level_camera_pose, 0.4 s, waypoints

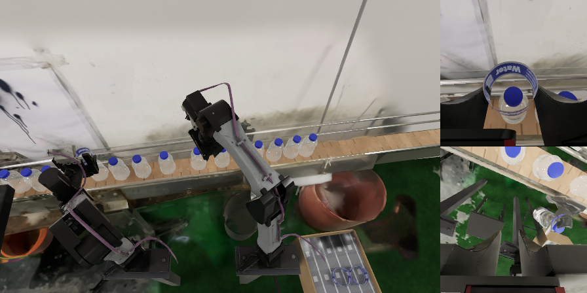R -28 702 412, -15 95 26, 86 0 51, 27. L -499 797 454, -14 14 98, 99 1 14, 64. Camera 954, 1 84 54, 100 -1 0
R493675353485595526586500551027 L375699364486514598599501514064

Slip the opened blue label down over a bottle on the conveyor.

L375703364486515598599501514054
